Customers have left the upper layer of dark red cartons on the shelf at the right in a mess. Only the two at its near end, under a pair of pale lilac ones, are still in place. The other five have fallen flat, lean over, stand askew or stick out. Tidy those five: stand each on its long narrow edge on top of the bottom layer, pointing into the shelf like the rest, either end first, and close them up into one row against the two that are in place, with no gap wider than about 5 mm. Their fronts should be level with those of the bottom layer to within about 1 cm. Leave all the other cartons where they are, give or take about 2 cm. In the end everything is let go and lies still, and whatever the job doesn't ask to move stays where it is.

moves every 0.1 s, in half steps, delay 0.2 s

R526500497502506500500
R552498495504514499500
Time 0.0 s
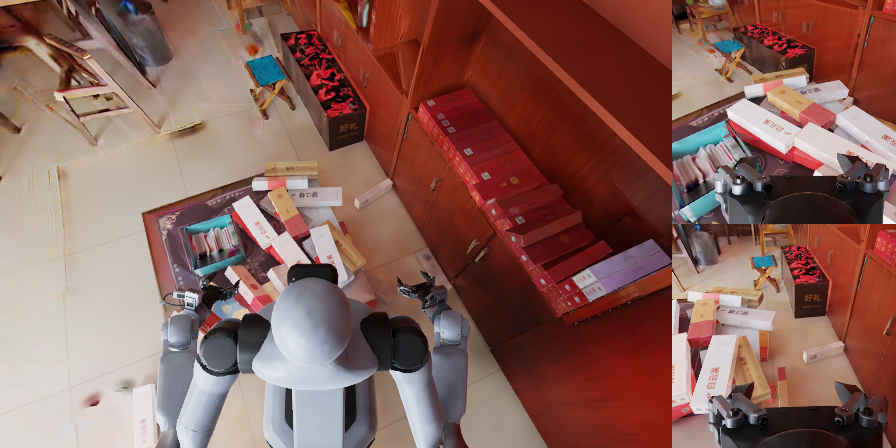C562 R578810371475557578595500531090e581767224 L416810362520558579597498477090e421761214

R587500489506526497500e486476478
R609500487508534497500e486470476
R617506482507538495495
R619502485509540494495
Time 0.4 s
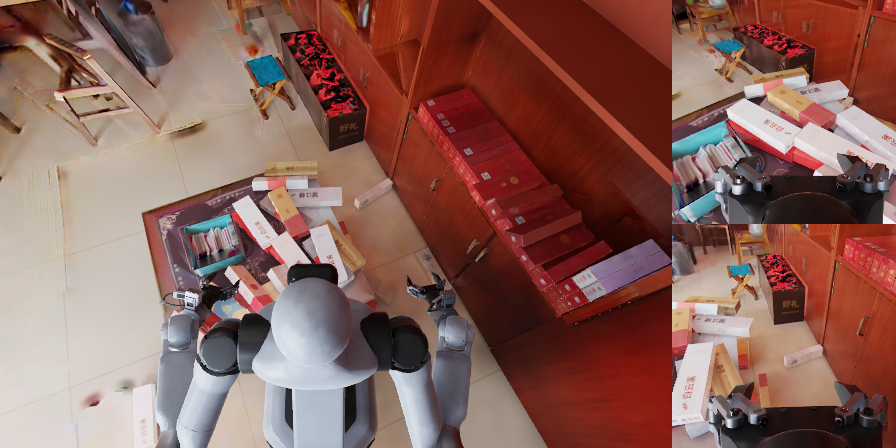C562 R591809371486554583598498518090e578766221 L416810362520558579597498477090e421761214

R618498487510542496494e473502495
R618496487511544496500e487502496
R611502485510542496495
R609502485512544498500
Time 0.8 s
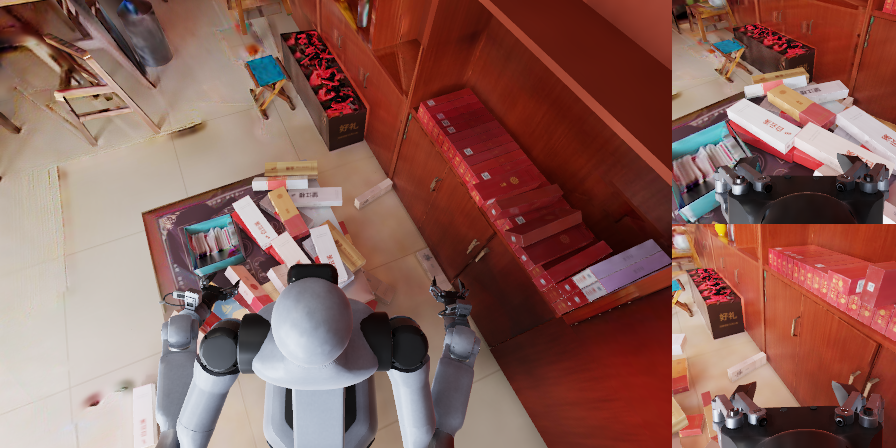C562 R616809368514548587599494487085e571766220 L416810362520558579597498477090e421761214

R614498488513544496495e493530519
R614498488511544496500e514524520
R609502487510542496495
R608498489511542496500
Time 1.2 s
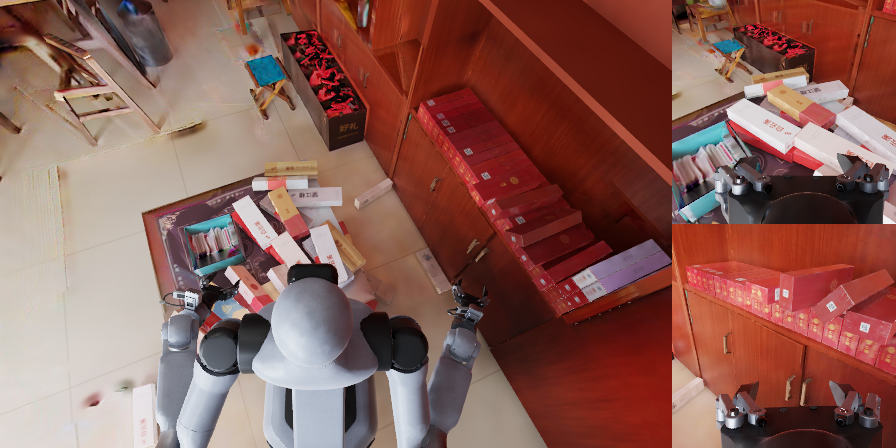C562 R640808365543540581589493455080e568772223 L416810362520558579597498477090e421761214

R612500489511542496495e520546545
R614498488511544496500e535540549
R610500491511542496500
R608502491514540498500
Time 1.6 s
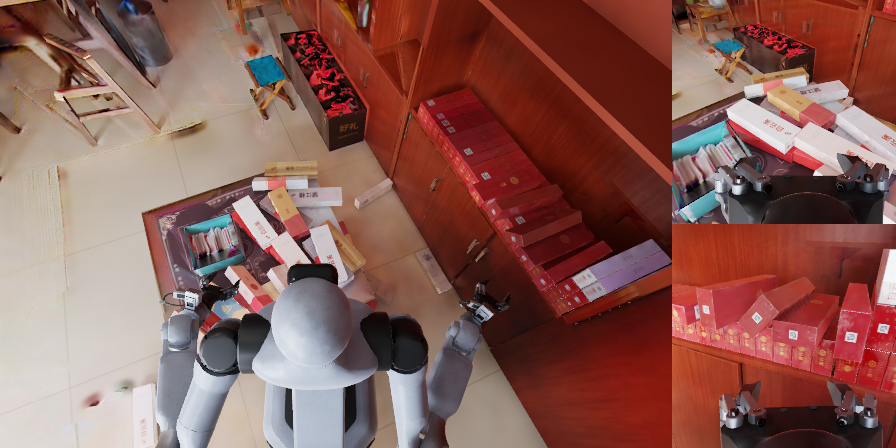C562 R664808361568532566570495429075e570782232 L416810362520558579597498477090e421761214

R582502494510530498500e532532553
R558500494506520497500e536510530
R524502500500508498500
R506504501
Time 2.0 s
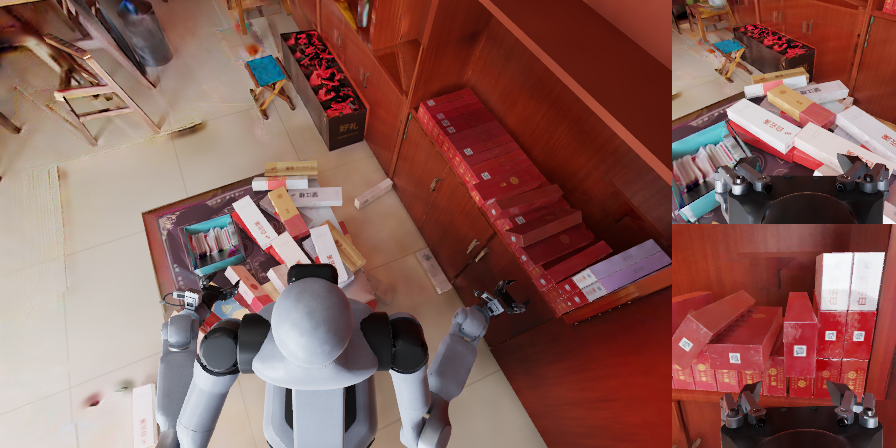C562 R683807359584526548550500413074e575790243 L416810362520558579597498477090e421761214

hold
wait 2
R525488514
R549478524
R546474518
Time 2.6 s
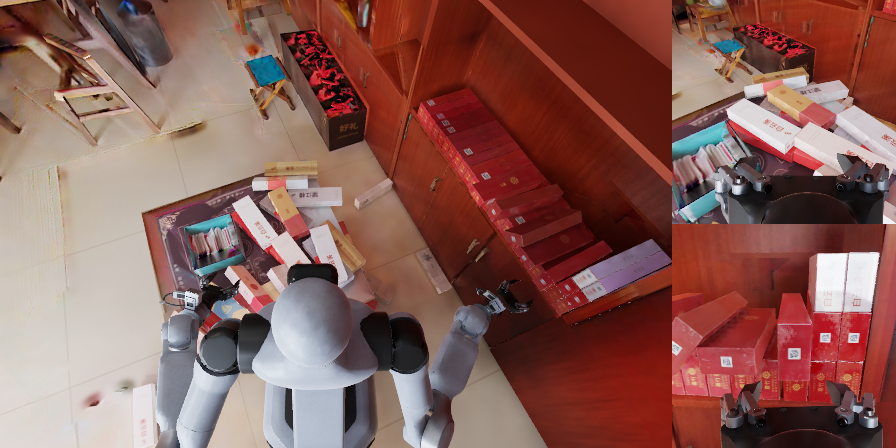C562 R686808360585526547548499412074e578790245 L416810362520558579597498477090e421761214

R544482517
R547484522
R540482519502502500500
R533494515
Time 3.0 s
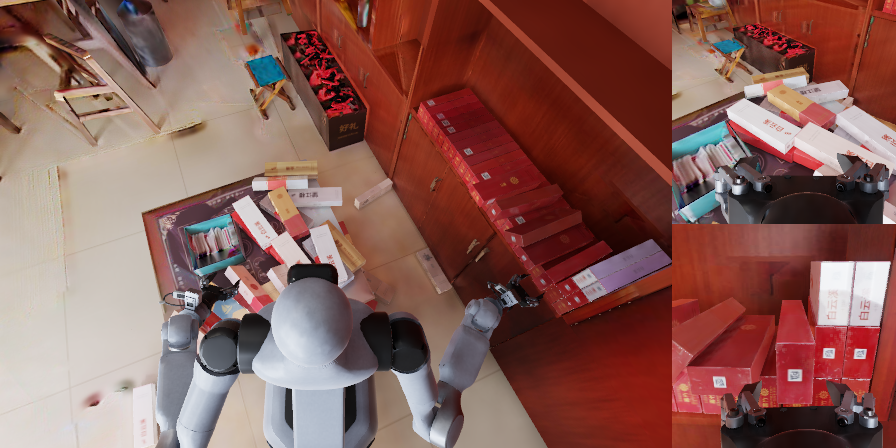C562 R695804364585526547548499412074e585791251 L416810362520558579597498477090e421761214

R531500513
R528500511
R520500509
R515500505
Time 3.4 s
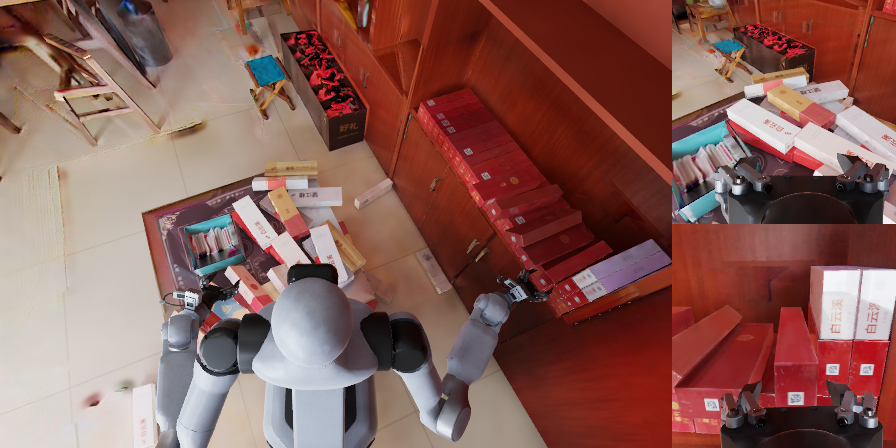C562 R702802368585526546548500412074e591791256 L416810362520558579597498477090e421761214

R513500506
R509500505
R504498501500500500460
R500498500500500500460
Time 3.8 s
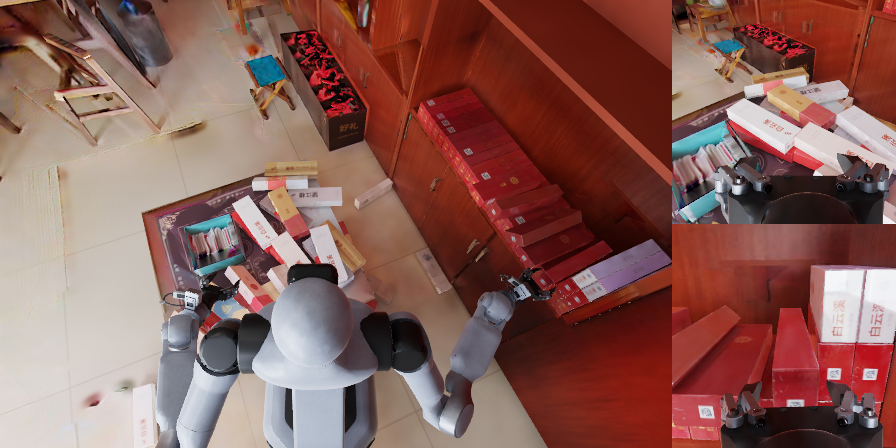C562 R705802369585526546548500412074e593791257 L416810362520558579597498477090e421761214

R500500500500500500470
R500500500500500500486
R500498500500500500486
R500498500500500500486
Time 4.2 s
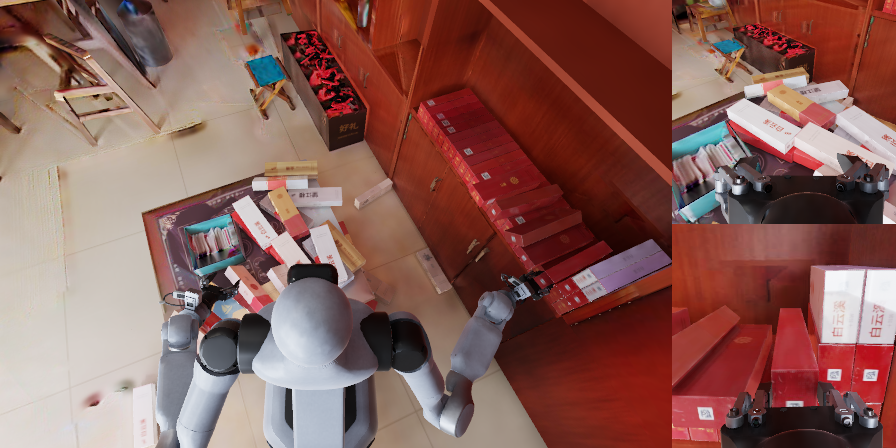C562 R705802369585526546548500412046e593791258 L416810362520558579597498477090e421761214

R500488500
R500478500
R500480502
R502484502
R502488500
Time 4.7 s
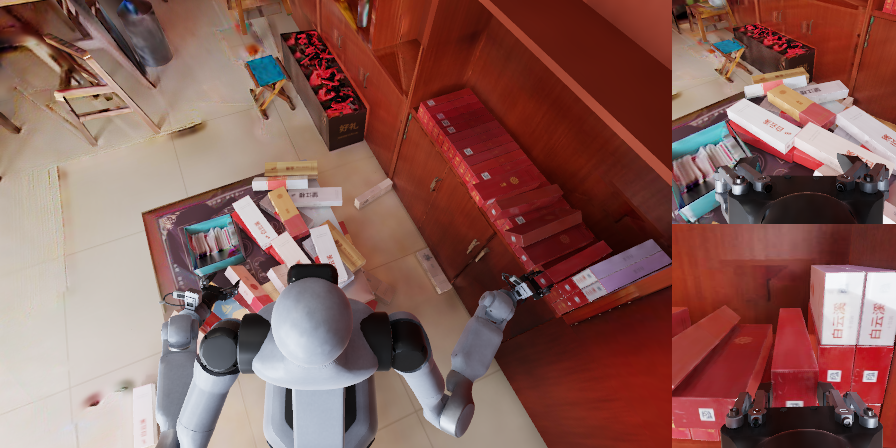C562 R705801369585527546548500412046e593791258 L416810362520558579597498477090e421761214

R502490500
R502490500
R502490500
R502490500
R502494500
hold
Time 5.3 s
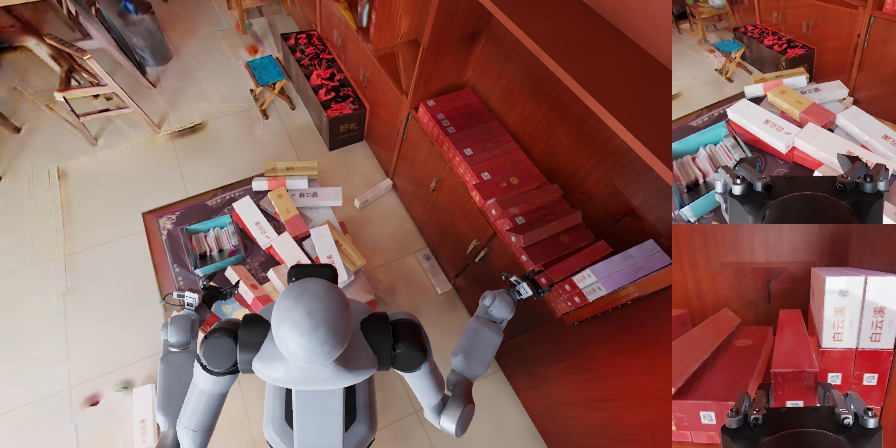C562 R705800369585527546548500412047e593791258 L416810362520558579597498477090e421761214

hold
hold
R524500518502506500490
R543500535502510498490
R542502543500510500490
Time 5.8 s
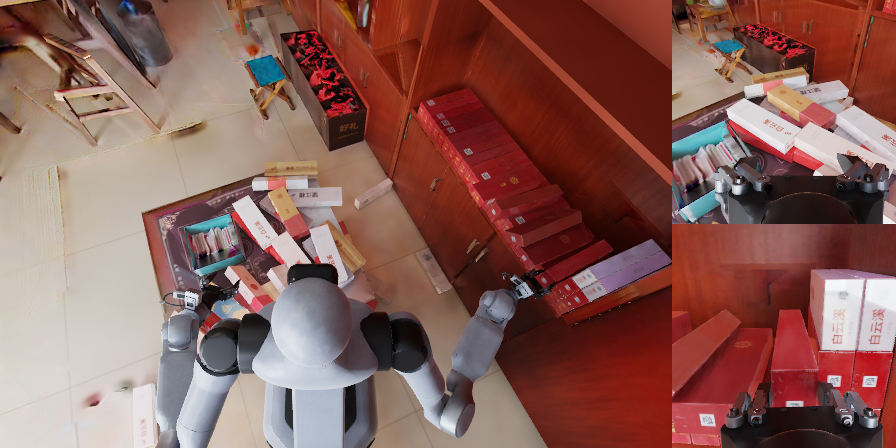C562 R706800369585526545547500412047e594791259 L416810362520558579597498477090e421761214

R532508533500508500490
R518508519
R516510511498504498490
R520508511495506497490
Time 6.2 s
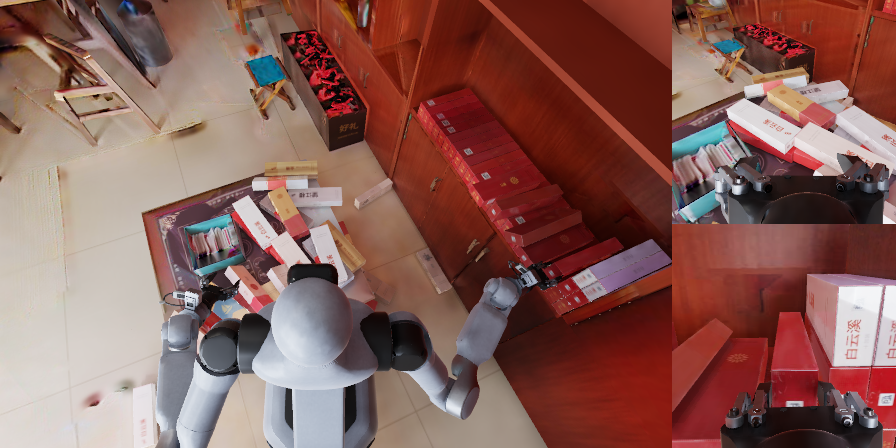C562 R713799376588524540541500409047e599792270 L416810362520558579597498477090e421761214

R519506515
R516508511498502498490
R514508508498504498490
R510506508500504498490
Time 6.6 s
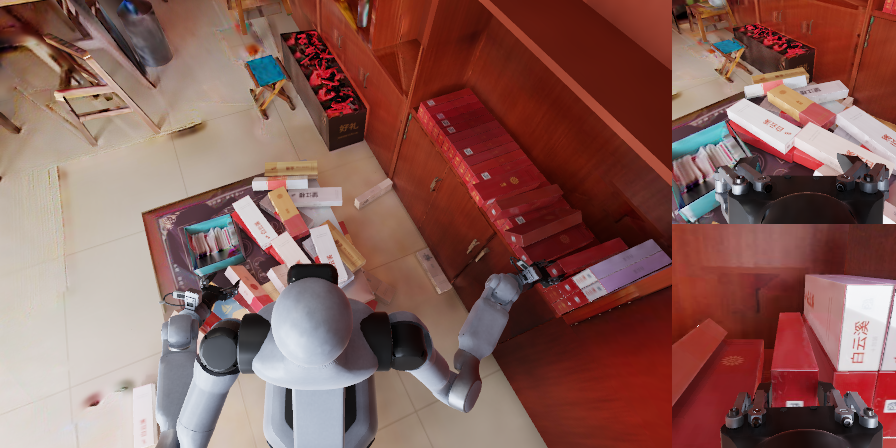C562 R717800378590523537538497408047e601792274 L416810362520558579597498477090e421761214

R510504508500502498490
R507504505
R504506499
R502506498
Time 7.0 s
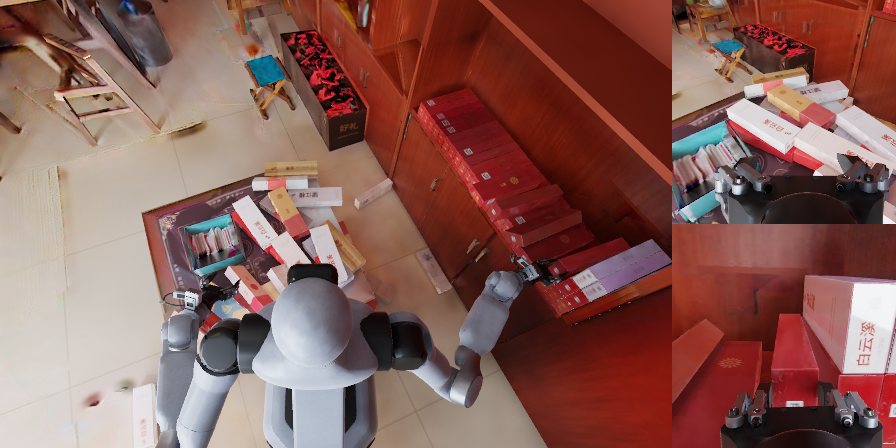C562 R719800379591522535536496407047e602792276 L416810362520558579597498477090e421761214

R502510498503500504490
R502514498506500509490
R500512498503500508514
R498510498501500504506
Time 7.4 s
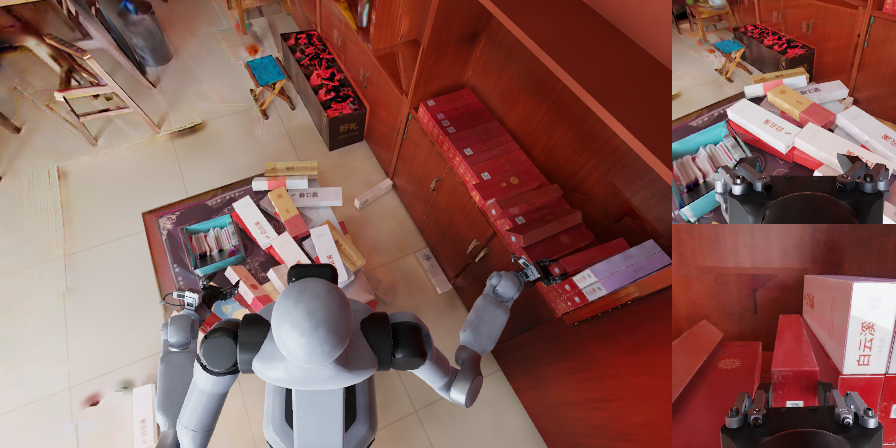C562 R720801379591522535536498407047e602792276 L416810362520558579597498477090e421761214

R496512499
R496514501
R496514501
R496514501
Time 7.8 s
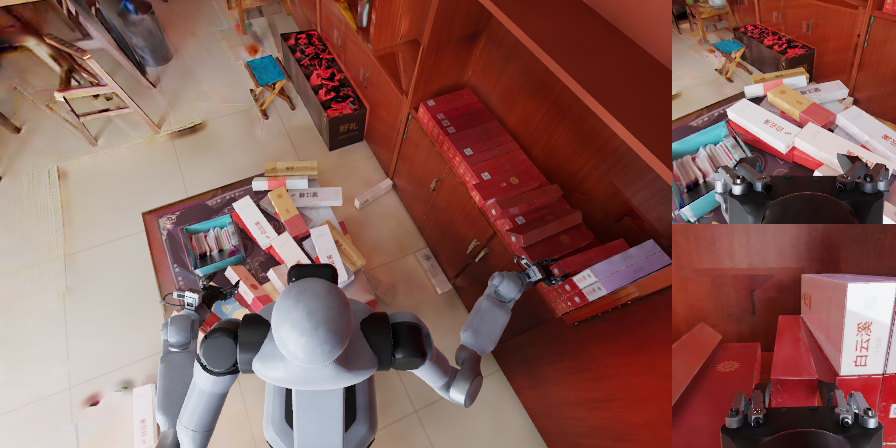C562 R720800379591523535536500407053e602792277 L416810362520558579597498477090e421761214

R496512501
R496508501
R498504502
hold
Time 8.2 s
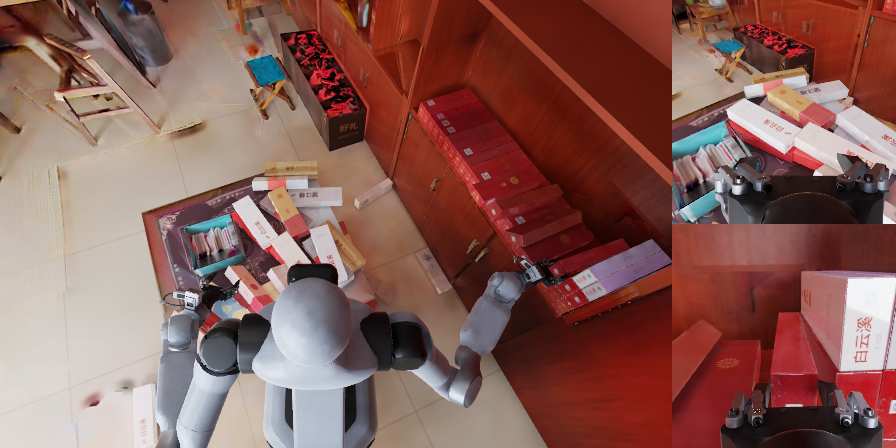C562 R720801378591524535536500407053e602792277 L416810362520558579597498477090e421761214

hold
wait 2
R483500493
R467500484
R455500477500500500508
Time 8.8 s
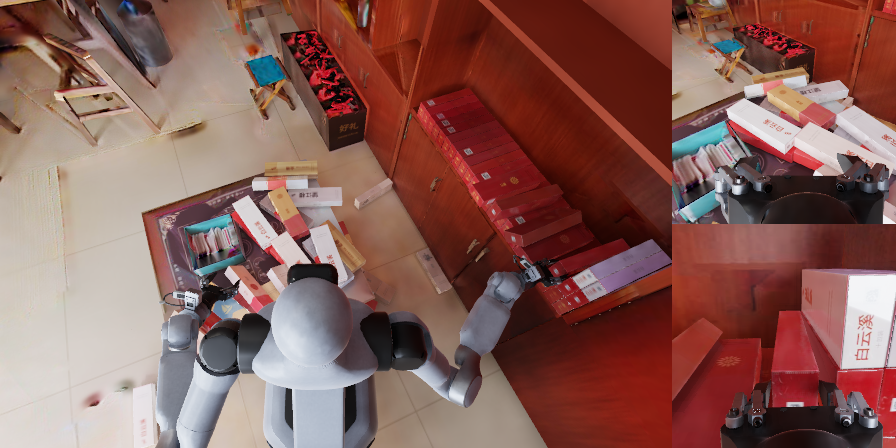C562 R719802379590524535536500407053e601792276 L416810362520558579597498477090e421761214

R451496476502500500508
R425498477509500503506
R404500474516498507500
R393502494524496510500
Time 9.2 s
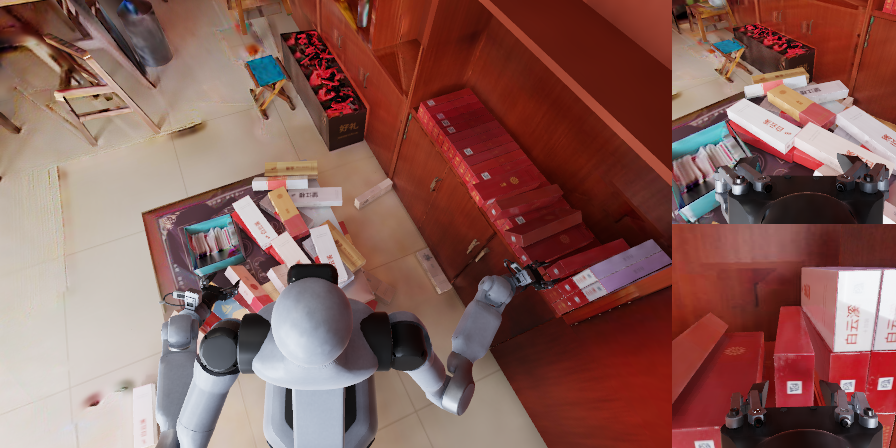C562 R709802375590525536537502407060e595795271 L416810362520558579597498477090e421761214

R398500510530498511500
R413510550535496516505
R432514577540494517505
R452514596542494517507
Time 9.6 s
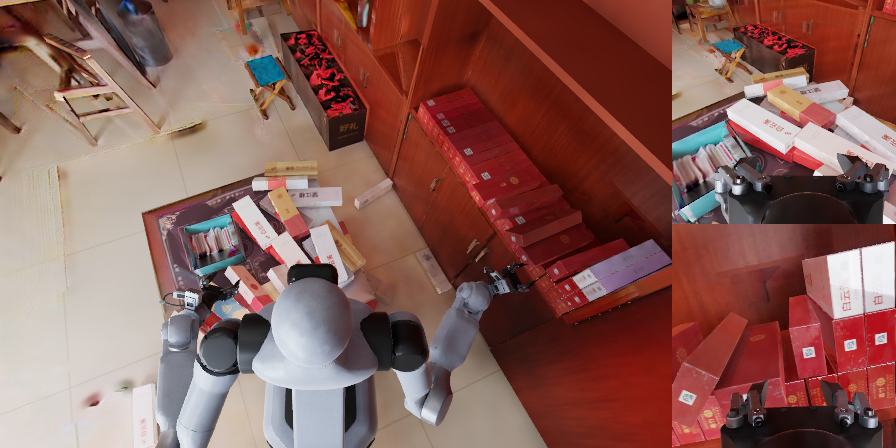C562 R689804375587525542537522410061e580800266 L416810362520558579597498477090e421761214

R462526598538496520505e493516554
R467522601538496518506e504510556
R467518601535496516500
R472514574524498512500
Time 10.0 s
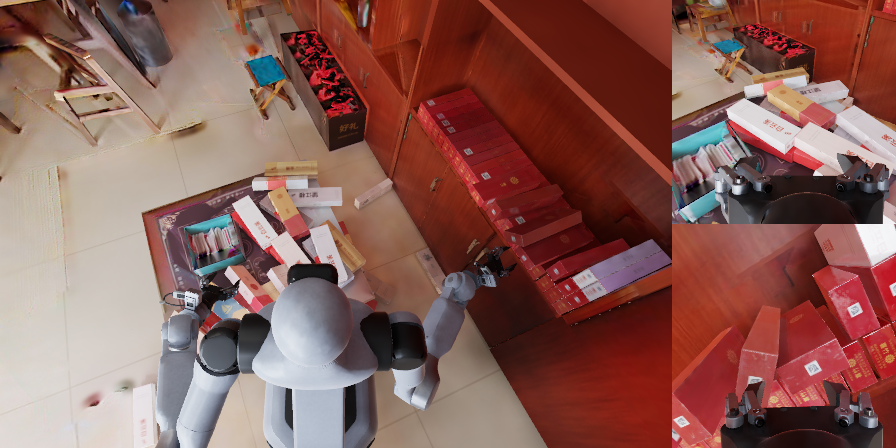C562 R679808395582522553536553423068e574805275 L416810362520558579597498477090e421761214

R480508548516498507500e510500523
R493504519507500503500e518496501
R499502504
R502504498
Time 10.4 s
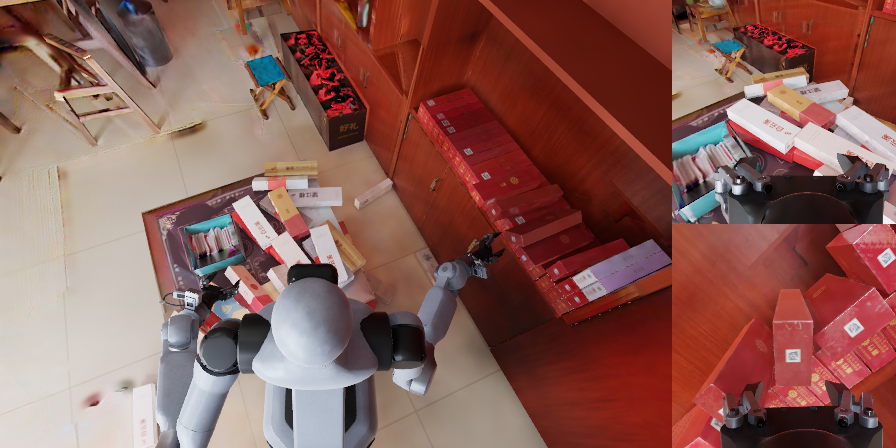C562 R674809409579518558533567434071e574806284 L416810362520558579597498477090e421761214

R502502498
hold
hold
hold
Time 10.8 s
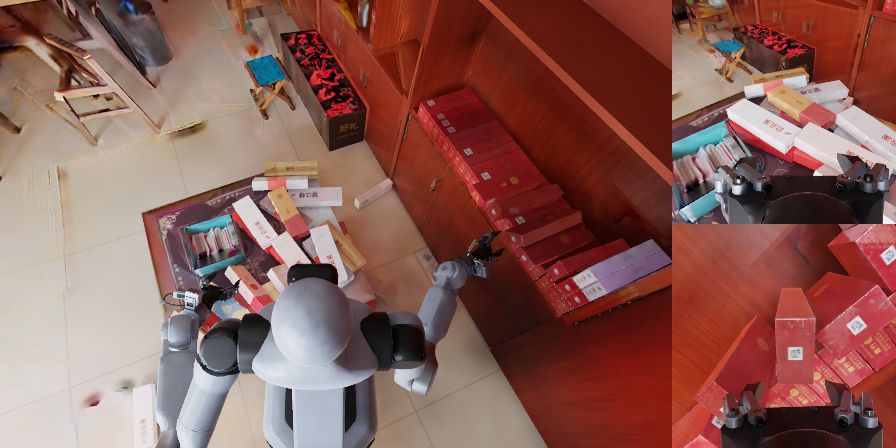C562 R673810409580518558533567433071e575806284 L416810362520558579597498477090e421761214

hold
R522500508
R540502517
R549498522
R542502519e538490520
R531502513e533490513
R518500511
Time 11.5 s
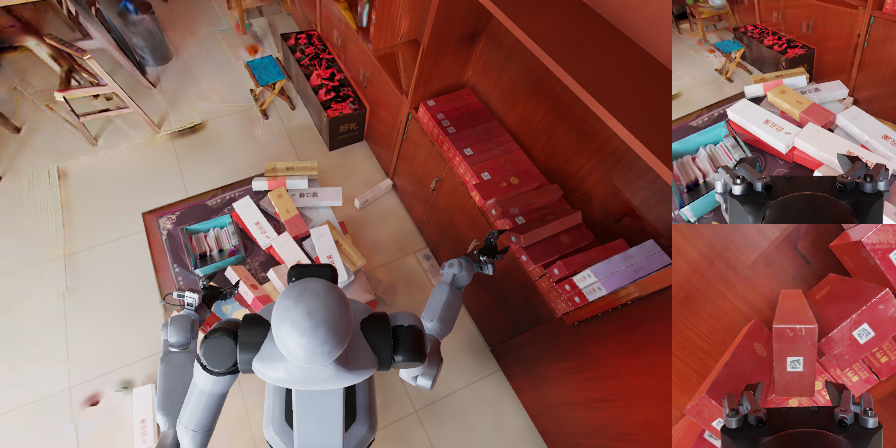C562 R681810412580518557533567433071e579805288 L416810362520558579597498477090e421761214

R512500510
R507498507500498502461
R503500504500500502461
R502498500502500500472
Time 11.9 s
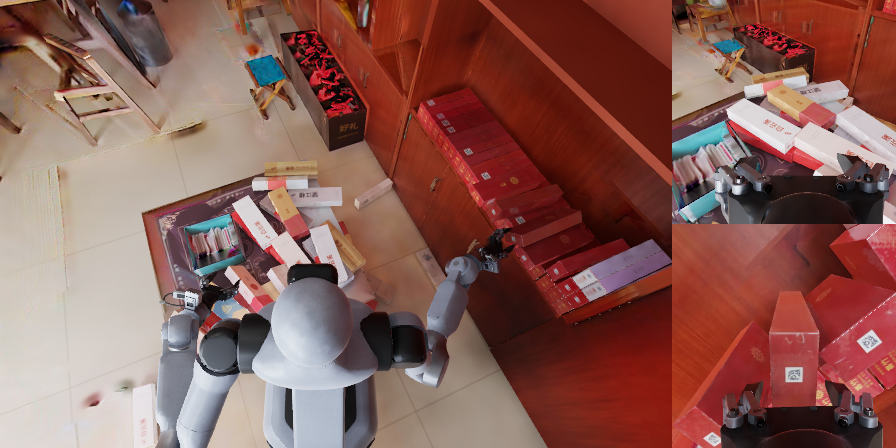C562 R685810414580519557533567433066e584803290 L416810362520558579597498477090e421761214

R500498500502500500486
R500498500500500500486
R500498500500500500486
R500492502486500492490
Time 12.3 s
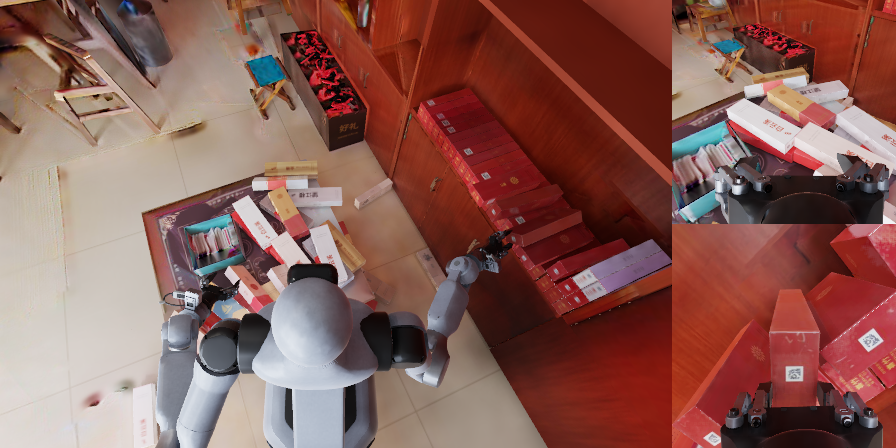C562 R685810414579519558533567433047e584803290 L416810362520558579597498477090e421761214

R500488502471500485490
R499490504464500482490
R497494507464498482490
R495496509466498482490
R497498509466498482490
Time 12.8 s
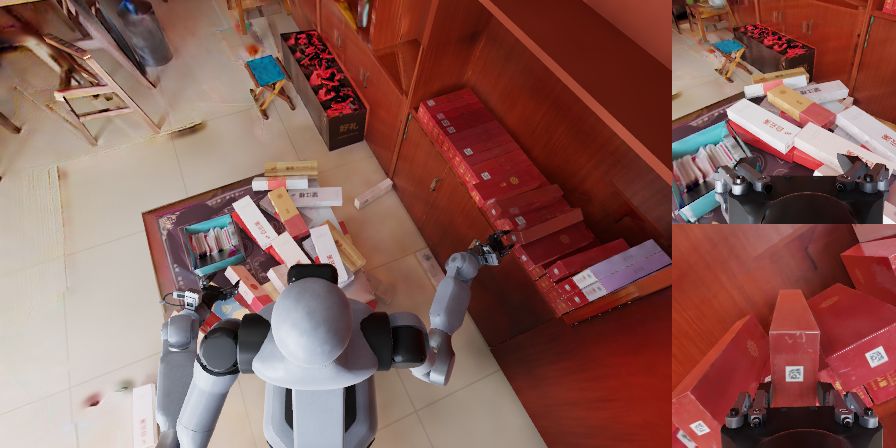C562 R685810414582523553538548421047e589801290 L416810362520558579597498477090e421761214

R497500509467498484490
R499502506467500484490
R499504504471500485490
R499506504475500486490
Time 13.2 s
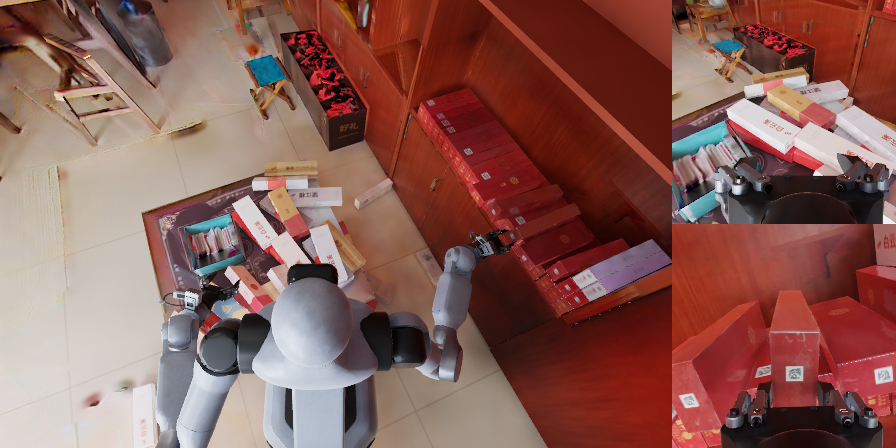C562 R685811414584526547543521412046e595798292 L416810362520558579597498477090e421761214

R501508504476500488490
R501506504486500492490
R500502502496500499514e495502507
R500500500500500500511
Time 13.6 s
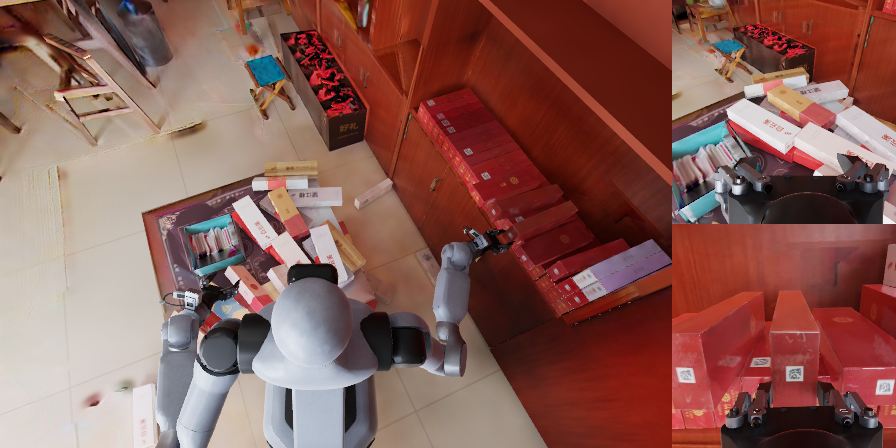C562 R684812415587526542543501410046e598796294 L416810362520558579597498477090e421761214

R500498502500500500508
hold
hold
hold
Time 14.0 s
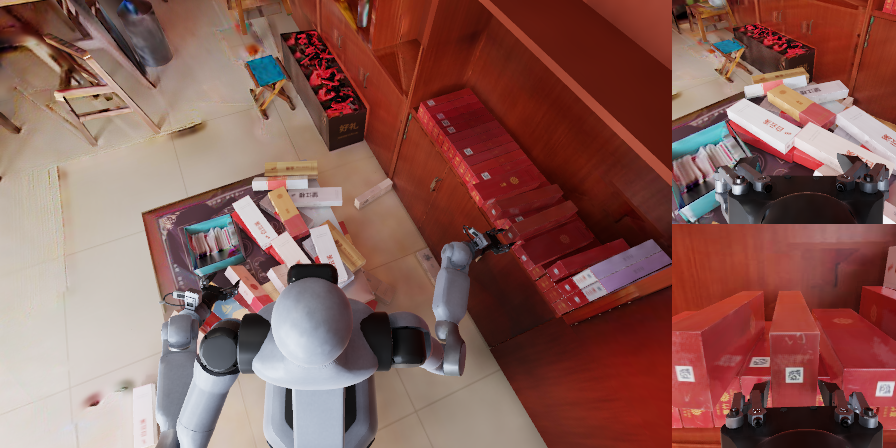C562 R685812415587526542543500410056e597797295 L416810362520558579597498477090e421761214

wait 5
R482500491
R465500484
R453504478507500503500
R455504473511500506500
R474502468527500514500
R490498467540500519500
